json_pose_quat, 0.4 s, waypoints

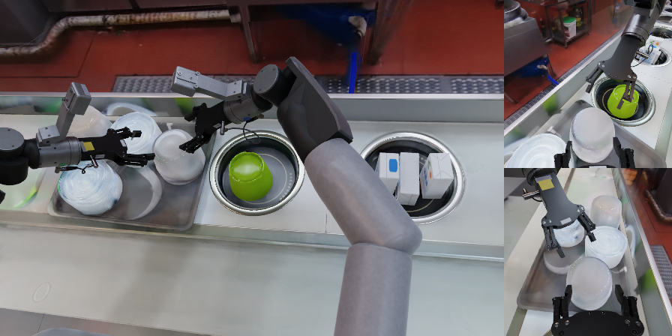R 563 115 257, -1 83 -56, 100 2 0, 69. L 528 217 256, 46 -62 -63, -80 -60 1, 69. Camera 103 -189 961, 46 19 -87, 10 -98 -16
{"right": {"position": [0.563, 0.115, 0.257], "rotation": [0.333, -0.619, -0.630, -0.329], "gripper": 0.069}, "left": {"position": [0.528, 0.217, 0.256], "rotation": [0.195, 0.808, -0.402, 0.384], "gripper": 0.069}}

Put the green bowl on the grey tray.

{"right": {"position": [0.563, 0.115, 0.291], "rotation": [0.333, -0.619, -0.630, -0.331], "gripper": 0.070}, "left": {"position": [0.528, 0.217, 0.291], "rotation": [0.194, 0.807, -0.402, 0.386], "gripper": 0.070}}
